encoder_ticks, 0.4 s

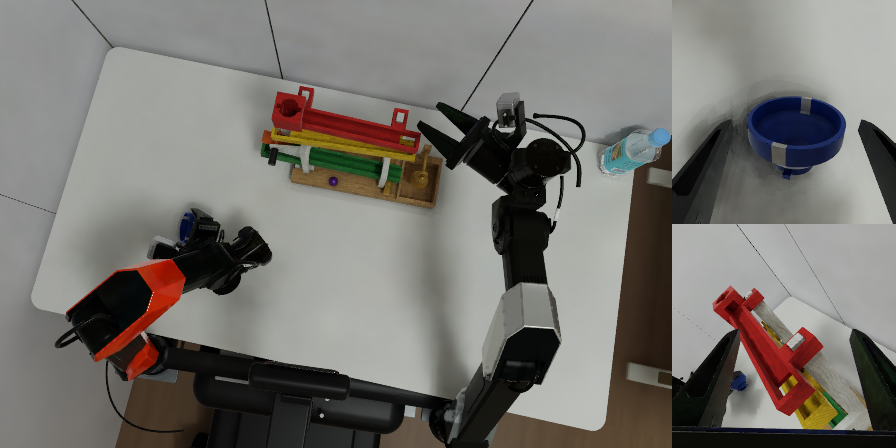R joints 9 117 -104 -15 55 32, 492 -125 297, 44 90 -2, 73 -37 -57, 71. L joints -41 104 -52 41 55 -134, 262 286 38, 44 66 -61, 88 -17 45, 85. Camera 163 -35 1047, 17 3 -98, 21 -98 1
2155,3380,864,1879,2679,2414,71,1580,3235,1455,2520,2674,528,85

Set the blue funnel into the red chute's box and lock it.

2155,3380,864,1879,2679,2414,72,1599,3226,1484,2465,2677,562,87
